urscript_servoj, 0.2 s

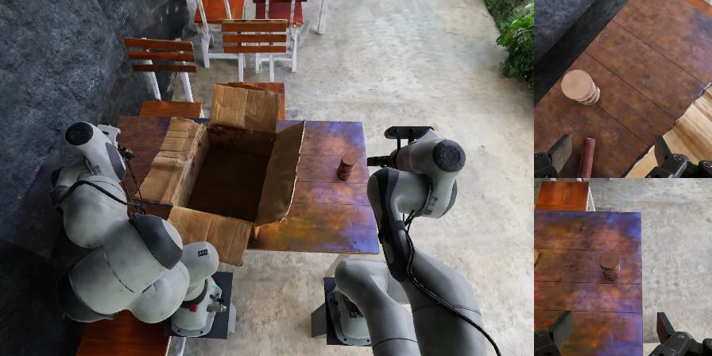R joints -5 -64 -5 -161 -1 126 -10, 356 -338 399, 50 -1 -87, 3 -100 3, 87. L joints 24 -25 15 -152 8 146 -5, 371 587 271, 28 18 -94, 61 -79 3, 87. Camera -188 20 1242, 49 2 -87, 5 -100 0
servoj([-0.0862, -1.1140, -0.0927, -2.8101, -0.0260, 2.2024, -0.1704]) # right
rq_move(1) # right
servoj([0.4236, -0.4343, 0.2614, -2.6461, 0.1401, 2.5412, -0.0905]) # left
rq_move(2) # left

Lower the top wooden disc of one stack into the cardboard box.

servoj([0.4509, -0.3100, 0.2682, -2.5589, 0.1546, 2.5579, -0.1478]) # left
